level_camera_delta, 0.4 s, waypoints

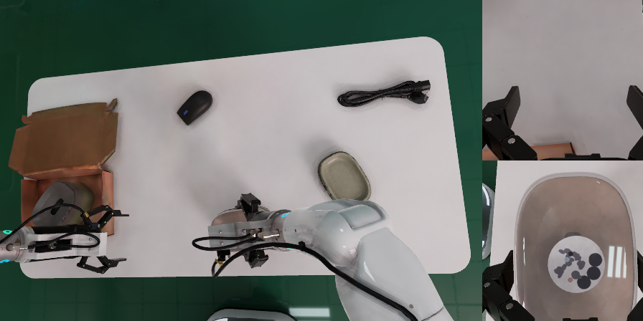R -126 795 -53, -45 89 -6, -13 0 99, 103. L -417 815 -75, 44 90 -1, -1 0 -100, 103. Camera 894, -15 98 14, 99 16 0

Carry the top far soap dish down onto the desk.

R499503500500500500484 L500500500500500500501
